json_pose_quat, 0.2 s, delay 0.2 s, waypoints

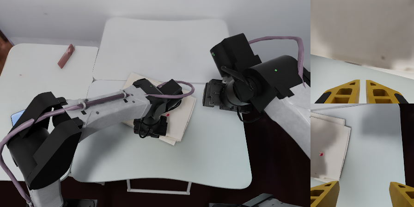R 284 -181 219, 40 -5 -92, -13 -99 0, 56. L 248 15 45, 2 1 -100, -13 -99 -1, 5. Camera -1 -7 713, 48 1 -88, 3 -100 0
{"right": {"position": [0.284, -0.181, 0.219], "rotation": [0.014, 0.976, -0.065, 0.205], "gripper": 0.056}, "left": {"position": [0.248, 0.015, 0.045], "rotation": [0.006, -0.998, 0.067, -0.008], "gripper": 0.005}}

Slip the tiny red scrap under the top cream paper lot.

{"right": {"position": [0.285, -0.181, 0.222], "rotation": [0.013, 0.974, -0.068, 0.214]}, "left": {"position": [0.289, -0.013, 0.081], "rotation": [-0.018, -0.984, -0.178, -0.014], "gripper": 0.026}}
